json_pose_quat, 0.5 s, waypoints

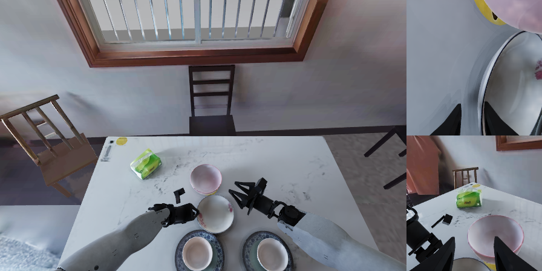R 484 -59 217, 58 81 -10, 79 -58 -19, 41. L 452 97 25, 27 -61 -74, 0 -77 63, 23. Base. Camera 157 60 941, 63 0 -78, 0 -100 0
{"right": {"position": [0.484, -0.059, 0.217], "rotation": [0.363, -0.687, -0.276, -0.566], "gripper": 0.041}, "left": {"position": [0.452, 0.097, 0.025], "rotation": [0.334, 0.933, 0.047, 0.128], "gripper": 0.023}, "base": [0.000, 0.000, 0.000]}

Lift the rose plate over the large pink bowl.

{"right": {"rotation": [0.363, -0.687, -0.275, -0.566], "gripper": 0.042}, "left": {"position": [0.453, 0.095, 0.026], "rotation": [0.335, 0.932, 0.047, 0.128], "gripper": 0.022}}
